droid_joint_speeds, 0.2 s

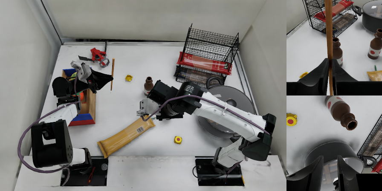R joints 62 87 92 -80 13 -33, 183 -84 222, 31 10 -95, 95 5 31, 20. L joints 9 79 36 66 75 -17, 326 186 255, 38 -92 11, -92 -39 -7, 6. Camera -155 46 951, 49 -1 -87, 0 -100 1

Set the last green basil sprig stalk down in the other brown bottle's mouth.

[-0.12, 0.33, -0.04, 0.21, -0.21, -0.26, 0.78, 0.01, 0.00, 0.02, -0.07, 0.01, 0.03, 1.00]
